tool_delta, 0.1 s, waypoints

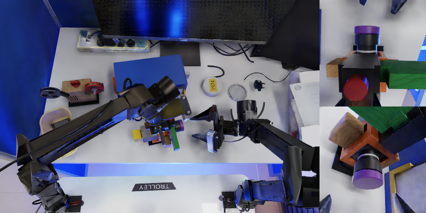R 142 782 232, -93 34 10, -18 -71 68, 65. L 25 711 226, 26 96 7, 25 0 -97, 22. Camera 856, 2 93 37, 100 -3 0

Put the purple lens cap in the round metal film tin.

R497505531500499500501 L500500500500500500478
